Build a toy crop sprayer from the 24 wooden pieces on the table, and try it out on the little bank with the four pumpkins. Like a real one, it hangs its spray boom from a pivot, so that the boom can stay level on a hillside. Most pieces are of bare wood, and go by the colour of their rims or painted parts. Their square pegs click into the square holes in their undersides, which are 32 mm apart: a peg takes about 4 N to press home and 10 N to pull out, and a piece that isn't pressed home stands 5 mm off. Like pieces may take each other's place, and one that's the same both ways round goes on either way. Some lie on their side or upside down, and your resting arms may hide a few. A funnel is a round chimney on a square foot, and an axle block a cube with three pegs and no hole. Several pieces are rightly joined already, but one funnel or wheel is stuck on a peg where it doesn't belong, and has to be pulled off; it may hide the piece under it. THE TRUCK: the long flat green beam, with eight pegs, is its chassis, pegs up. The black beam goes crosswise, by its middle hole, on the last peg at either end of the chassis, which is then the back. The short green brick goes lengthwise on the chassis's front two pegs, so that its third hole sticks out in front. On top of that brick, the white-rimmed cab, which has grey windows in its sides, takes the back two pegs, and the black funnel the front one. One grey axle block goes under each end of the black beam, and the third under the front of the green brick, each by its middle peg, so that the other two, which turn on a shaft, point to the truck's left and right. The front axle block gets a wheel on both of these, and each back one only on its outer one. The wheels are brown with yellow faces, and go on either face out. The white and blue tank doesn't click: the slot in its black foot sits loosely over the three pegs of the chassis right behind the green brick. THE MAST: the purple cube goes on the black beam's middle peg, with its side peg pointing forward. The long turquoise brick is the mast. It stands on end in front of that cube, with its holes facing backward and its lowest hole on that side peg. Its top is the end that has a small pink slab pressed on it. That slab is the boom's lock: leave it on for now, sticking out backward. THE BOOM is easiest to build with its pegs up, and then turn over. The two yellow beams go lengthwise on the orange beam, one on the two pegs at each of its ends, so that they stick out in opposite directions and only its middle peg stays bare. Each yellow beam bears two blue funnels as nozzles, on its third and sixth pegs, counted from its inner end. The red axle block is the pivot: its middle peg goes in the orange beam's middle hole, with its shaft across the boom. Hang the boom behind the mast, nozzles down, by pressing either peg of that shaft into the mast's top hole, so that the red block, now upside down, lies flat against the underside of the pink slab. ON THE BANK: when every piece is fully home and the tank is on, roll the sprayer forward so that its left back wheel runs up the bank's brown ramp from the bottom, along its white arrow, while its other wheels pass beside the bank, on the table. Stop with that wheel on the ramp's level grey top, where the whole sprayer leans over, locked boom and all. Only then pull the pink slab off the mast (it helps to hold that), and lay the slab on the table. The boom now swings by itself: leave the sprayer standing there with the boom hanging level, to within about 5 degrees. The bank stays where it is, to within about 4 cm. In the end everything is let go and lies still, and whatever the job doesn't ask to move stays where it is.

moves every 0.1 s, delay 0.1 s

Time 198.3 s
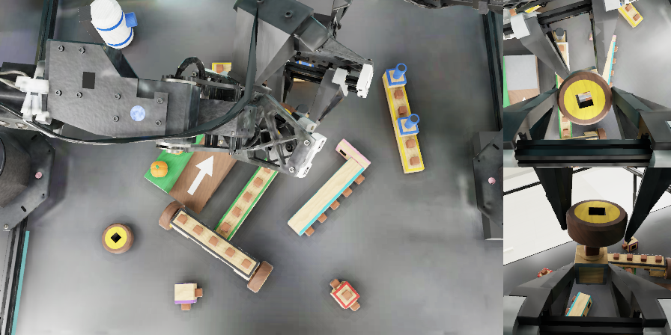C576 R509636295467523408409518537031 L505626294539588526578483440051

L504503502
L502502502
L501501501
hold
hold
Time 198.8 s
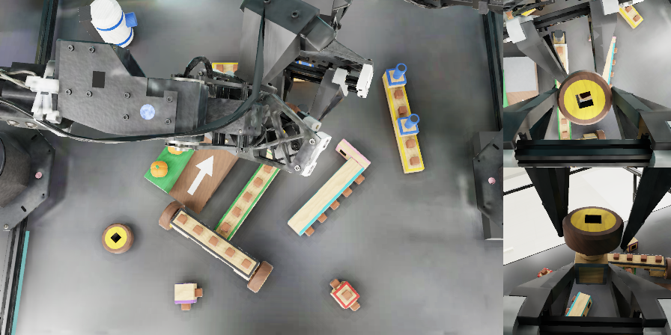C576 R509636295467523408409518537031 L506627294539589526578483440051

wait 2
L501500501
L501499501501500499490
L501501500
hold
L499503500
L499504500501499501490
L499506500
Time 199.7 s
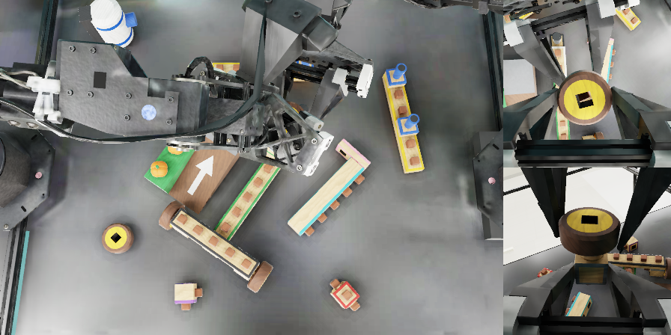C576 R509636295467523408409518537031 L507626294540588526578483440051

L499507500500499502490
L499507499
L499507499500500502490
L499506498
L499505498
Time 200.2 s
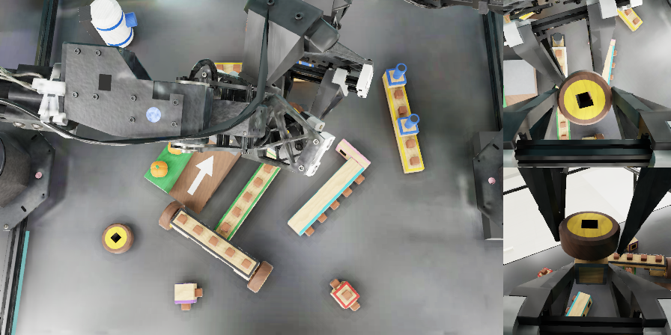C576 R509636296468523408409518537031 L507627295539588527578483440051

L499505498
L499506500
L499506500
L499505499
L499505500
L500500500500500500490
L500500500
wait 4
L499496500
L497491499500500499490
L497493499
L496494500
L497496500499500500490
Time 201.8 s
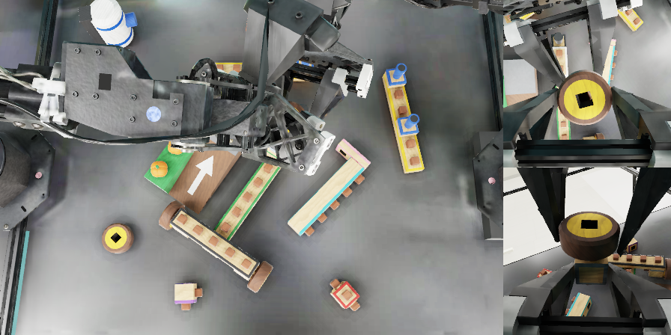C576 R509636295467522408409518537031 L507627295539588527579484440051

L497497500
L498498499
L498500499
L499501499500500501490
L499502499
L499504499
L500505499
L499504499
L499504500
L499504500
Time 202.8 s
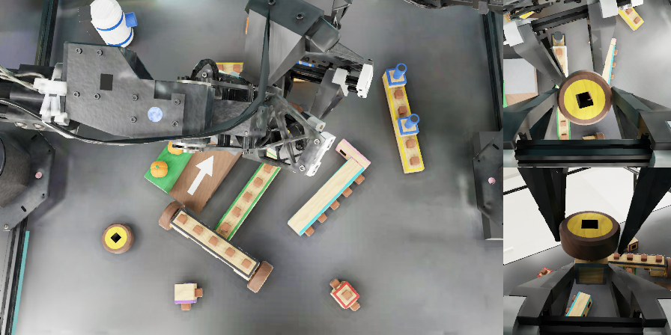C576 R509636296468523408409518537031 L507627294538588527579484440051

L499504500
L499504500
L499504500
L499503500
L499503500
L498503500
L499501500
L500500500
L499496500500500499490
L498491500
L497492500
L497493499
L497495499
L498496499499500500490
L498498500
L499499499
L499500499499500501490
L499502499
L500503498
L500505499
L500504499
L500504499
L500504499
L499505498
L499504498
L499504498
L499504498
L499504499
L499505498
L499504499
L499505499
L499505498
L499504499
L500502499
L499501499500500501490
L499498500
L499497499
L499495500
L499495500
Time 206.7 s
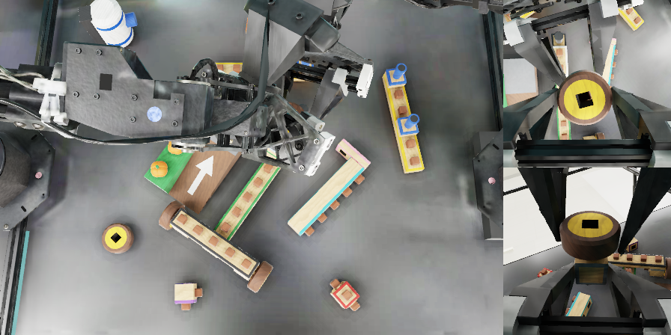C576 R509636296467523408409518537031 L507627295538588527579484441051

L500496500
L501495499
R500502501 L500494500
L501493500
L501493500
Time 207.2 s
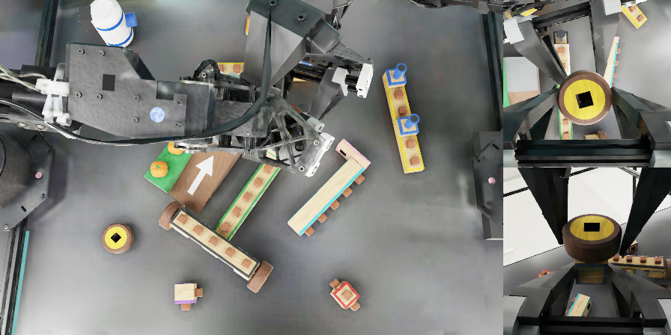C576 R509635295467522408409518537031 L507628294537589527579485441051

L500494500
L500495500
L500497500
L500498500
L500498500
L500498500
L500497500
hold
L500498500
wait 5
L499499499
L498499498
L493498493
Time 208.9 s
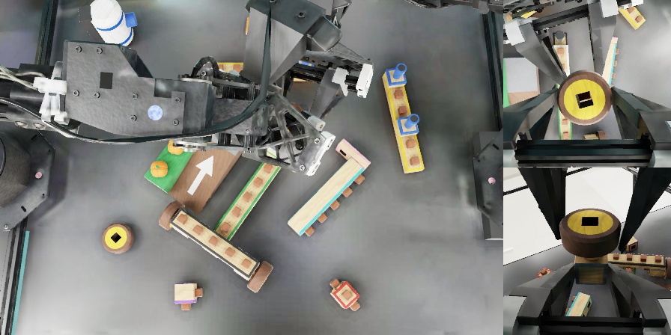C576 R509636296467523408409518537031 L507626294537589527579485440051

L488500488
L485504482
L484505479
L487506484
L490506490
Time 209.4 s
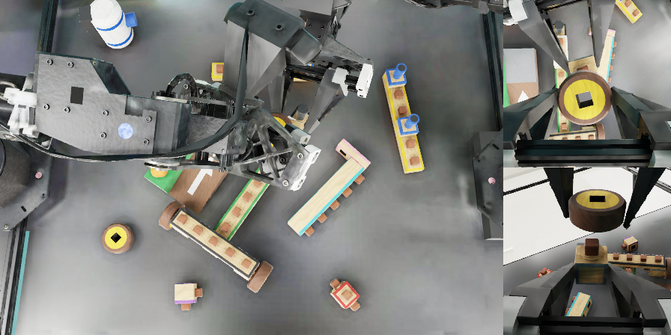C576 R509636296467523408409518537031 L503625289539588526579483441051

L494507496
L496506498
L497506498
L497506498
L497506498
L497507498
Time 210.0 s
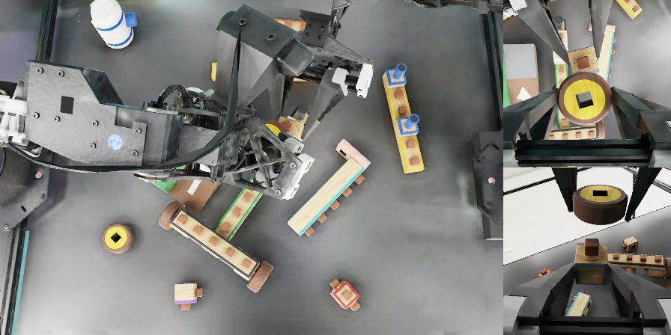C576 R509636296467523408409518537031 L501625288539588527579483441051

L498506499
L498503500
hold
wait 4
R504499496499501497490
R507496493499503494490
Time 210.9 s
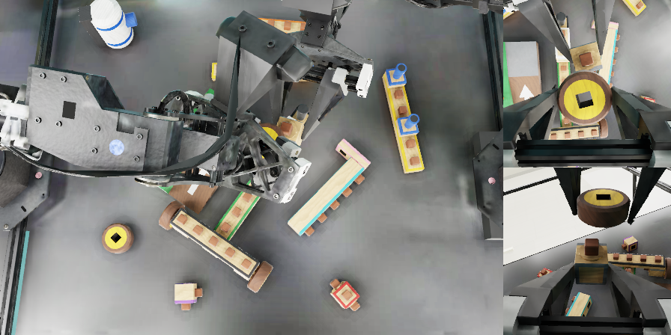C576 R509636296467523408409518537031 L500626288537589527579485441051

R520492477496508480490
R531489461493512467490
R538495449490515457490
R541503442488516452490
R539514442488516449490
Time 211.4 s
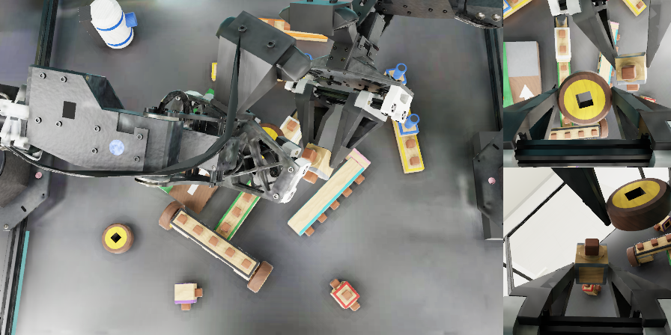C576 R519632283463529412434559546031 L500626288537589527579485441051

R537522444487515448490
R537529448488515448490
R538533450489516448490
R540537454491516448490
R542540457493516448490
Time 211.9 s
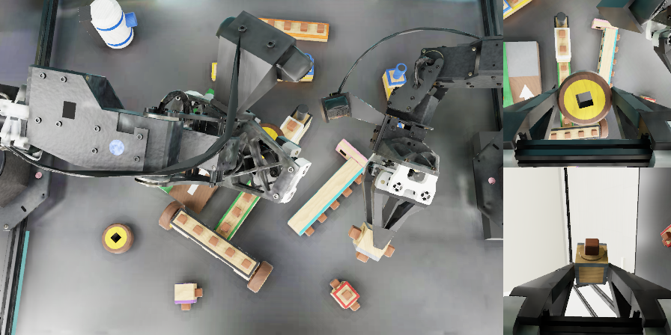C576 R535640259469539414514592537031 L500626288537589527579485441051

R541545463495517447490
R540550468496517447490
R535557476499518446490
R531561481501518446490
R525564488503517450490
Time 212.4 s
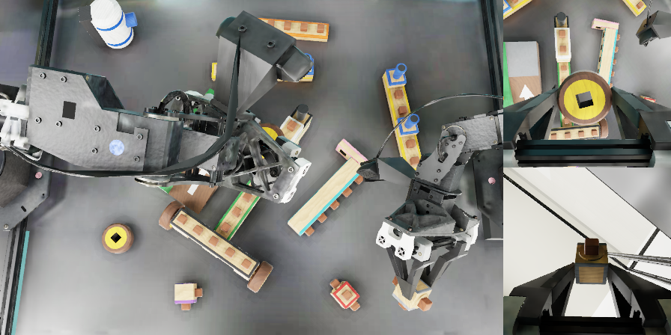C576 R551658244483552417586550514031 L500626288537589527579485441051

R521566493504515455490
R515558497504510470490
R513550499503505482490
R510533499502502490490
R510522499501500494490
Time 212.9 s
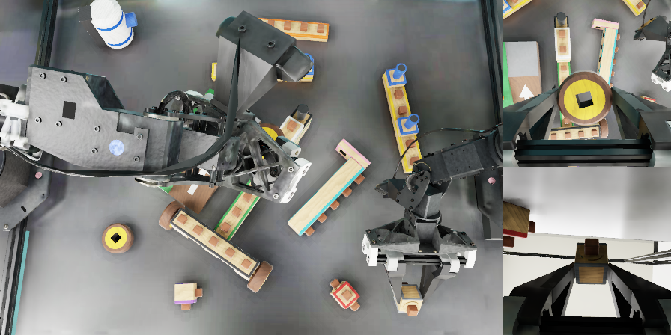C576 R554680242494561421600504496031 L500626288537589527579485441051

R510513500501499496490
R510509500501498497490
R511507500501498497490
R510507500501498497490
R511507500501498497490
R510507500501498497490
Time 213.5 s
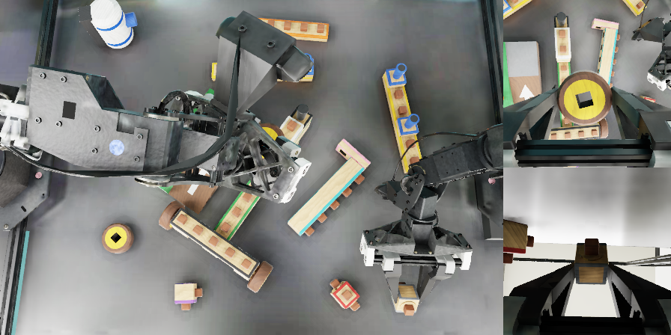C576 R555683242495561421600502495031 L500626288537589527579485441051

R508505499
R506503499
R503502500
hold
hold
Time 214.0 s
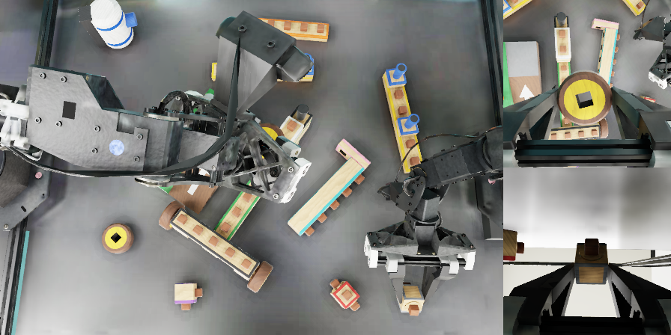C576 R557684241497562421600500497031 L500626288537589527579485441051

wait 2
R500501500
R500502501
R500504501499500500490
R500506501
R499505500
R498503501
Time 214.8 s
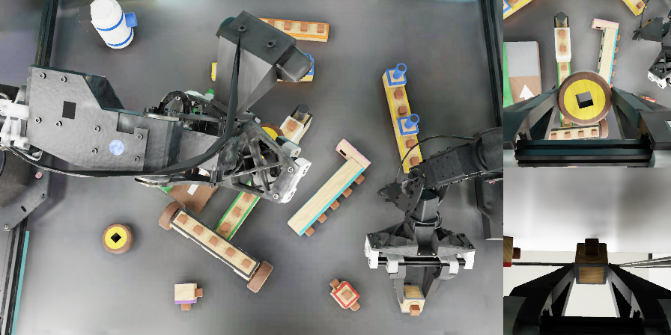C576 R558686241498561421600500498031 L500626288537589527579485441051

R498501501
R498501502
R498500501
R498501502
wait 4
R499500501500501500516
R499500501500500500516
R498500501500500501513
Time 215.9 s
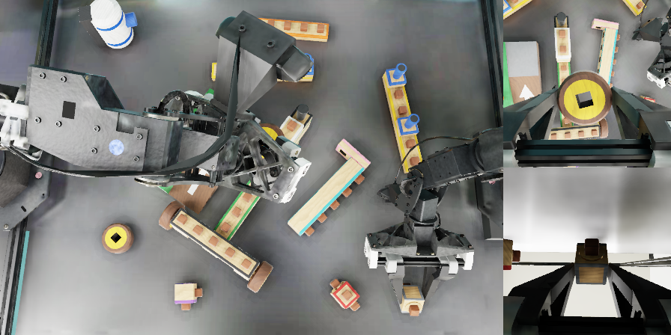C576 R557687241498561421600500498038 L500626288537589527579485441051

R498499500
hold
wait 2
R499497502
R499495504
R498483506502498501505
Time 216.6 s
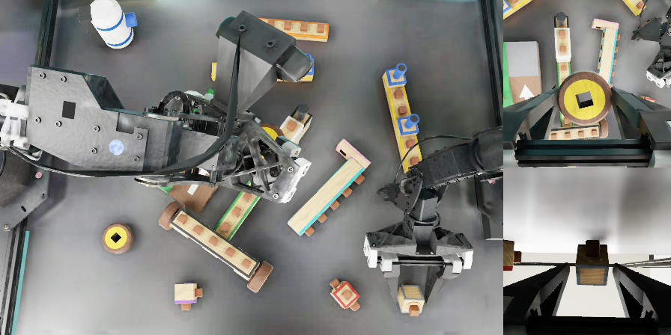C576 R557687242498561421600500498045 L500626288537589527579485441051

R498472506505494502505
R498463499515489502500
R500460491523486501500
R502469487531488500500
R502479488536492500500
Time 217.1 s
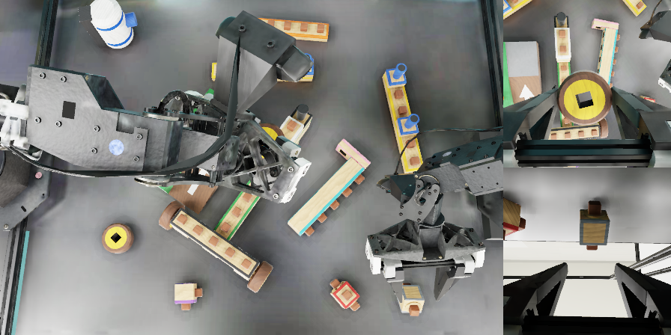C576 R557674242507575435600496507049 L500626288537589527579485441051

R497491494538500503500
R494498496539505507500
R495512500533506509500
R497523501527505509500
R497522502516502507500
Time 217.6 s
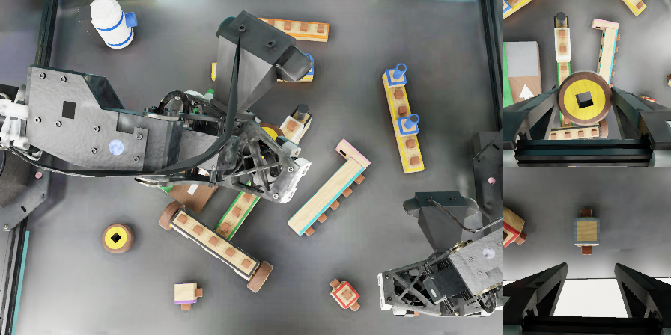C576 R558675241505599484600495498049 L500626288537589527579485441051

R497515500508499504500
R499508500503499502500
R500504500
R500502498
R501502499
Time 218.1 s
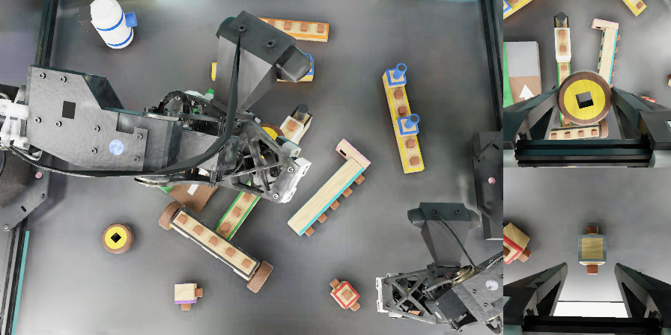C576 R557679241500600494600499496049 L500626288537589527579485441051

R500501498
R501502499
hold
hold
hold
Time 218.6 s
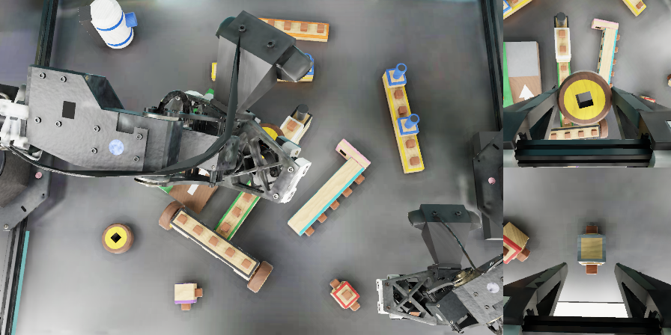C576 R557680241500600494600500497049 L500626288537589527579485441051

hold
R500503500
R500504499
R501513499
R501521499
R500523499
R500523499
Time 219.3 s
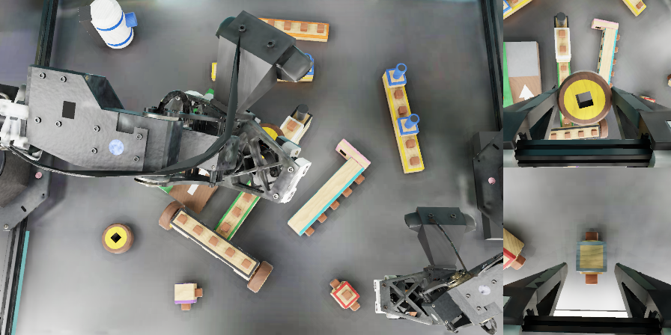C576 R557685241500600495600500496049 L500626288537589527579485441051

R500516500
R500508499
R501503499
hold
hold
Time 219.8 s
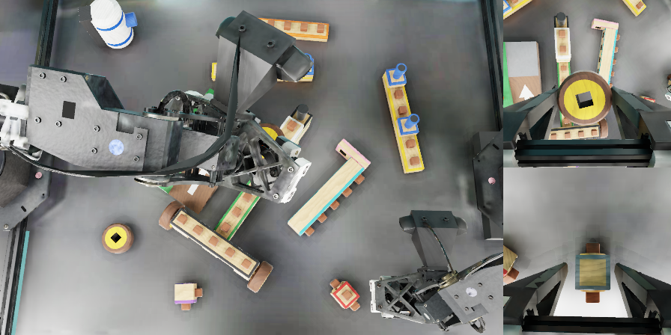C576 R557690241500600495600500496049 L500626288537589527579485441051

hold
R501500500500499500492
R502500500500499499492
R501500500500500500495
hold
hold
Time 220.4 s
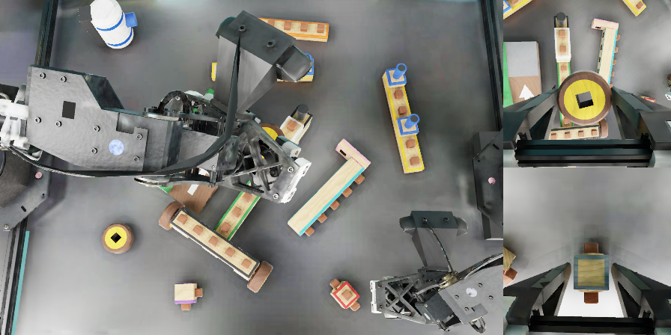C576 R558690240500600495600500496042 L500626288537589527579485441051

hold
R499499500500500500460
R500500500500500500460
R499500500500500500470
R499500501500500500471
R500500500500500500471
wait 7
R500497500 L495499499500503501490
R500495500 L488497498501506503490
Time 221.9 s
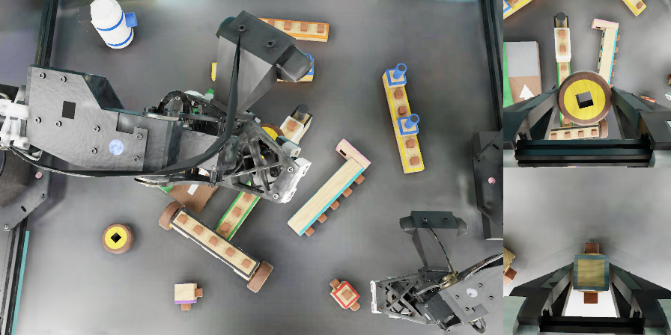C576 R558691241500600495600500497031 L500626288537589527579485440051

R494485498498499503490 L464493496502518508490
R488476496496498505490 L443489495502528512490
R467466490491492515490 L426488492502536514490
R448460486487489524490 L418492492501539515490
R433455487486486533490 L415500490500542514490
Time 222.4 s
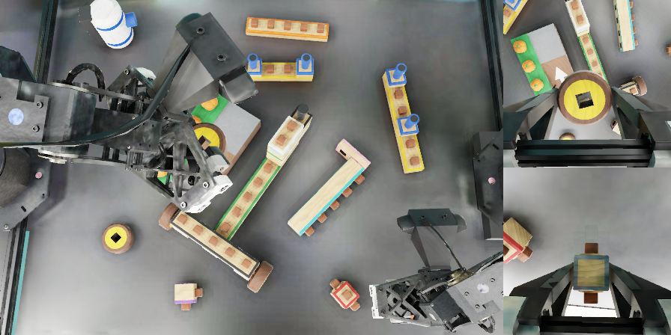C576 R553683239492599489600509504031 L479621286532593517551498414051

R427451490487485538490 L414506490500543513490
R426447498492485541490 L420512489499542511490
R426443503495486543490 L425516489498540510490
R430440513501487545490 L448515491498528508490
R433437520505488547490 L468513494498516505490
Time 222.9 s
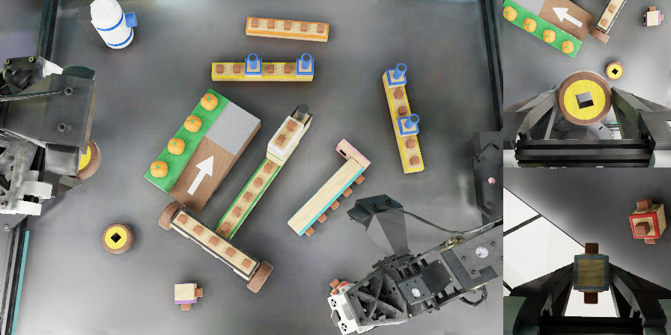C576 R524665237446579470576561524031 L443622284524597499488502401051

R439434530511491549490 L487510496499507504490
R446433535516493550490 L496509496499503504490
R457432544521498549490 L500507497499501503490
R465432549524502549490 L501507497499501503490
R476433555528507547490 L502507498500501503490
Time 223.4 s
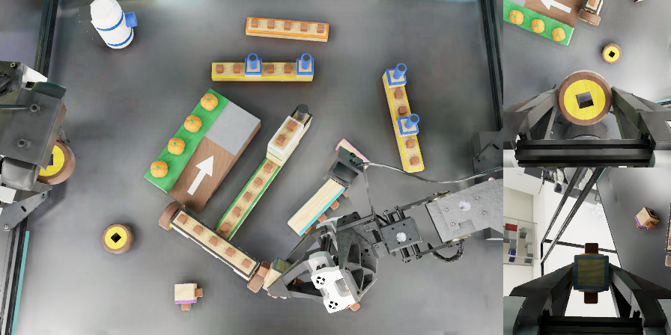C576 R501639251410533472515584552031 L437623283522597496478501402051

R485438558531511546490 L503507498500500503490
R496448560535516542490 L502506498
R503460563537520539490 L501504498
R509480559537522531490 L501503499
R512495556535523525490
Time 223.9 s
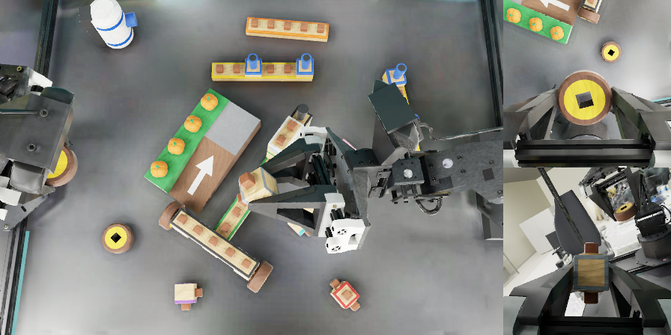C576 R496618276402480493485541590031 L437624283520598496478500402051

R510502539525517516490
R508502524514511509490
R504501511506506504490
R502499505502503502490
R501499503
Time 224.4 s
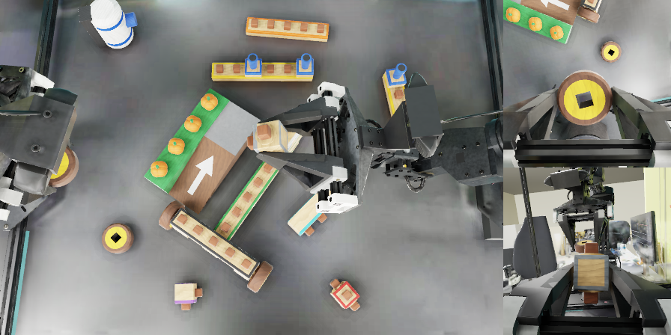C576 R500619288407464503498511599031 L437624283519598496478500402051

R500500502
R500499502
R501497502
R501498502
hold
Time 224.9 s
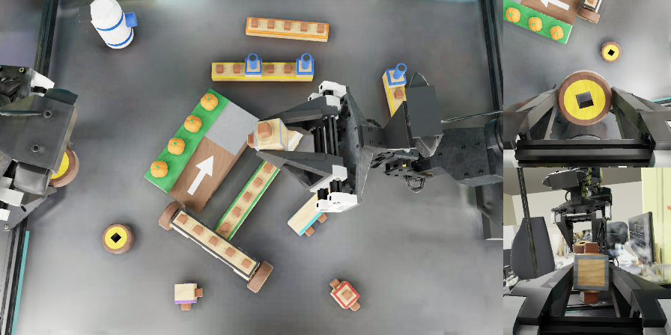C576 R500619289407463504499511599031 L437624283519598496478500402051

hold
L504497501500498500490
L509495501500494499490
L529484504499481496490
L547476507499469494490
L563470509498460491490
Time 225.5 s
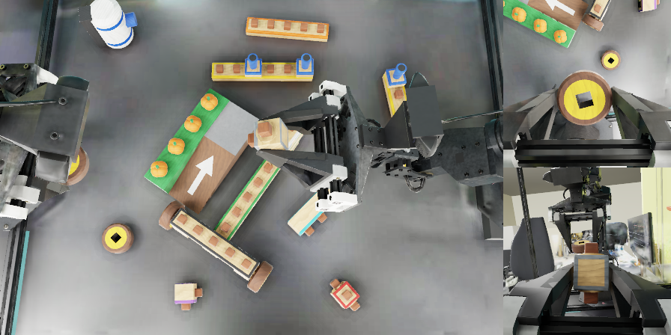C576 R500619289407463504500511599031 L443622283521598498494500400051

L572468511498456489490
L576469513496454487490
L577471515496453485490
L576475517494453483490
L576478517494453481490
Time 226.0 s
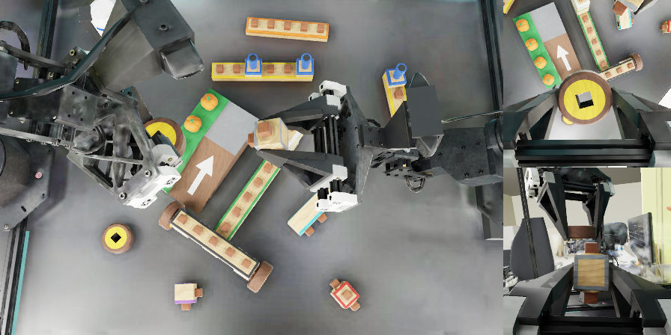C576 R500619289407463504500511599031 L476612285532594512561489421051

L561488516495462484490
L547495513496472486490
L527496510499485491490
L513496508500494495490
L503493507501498497490
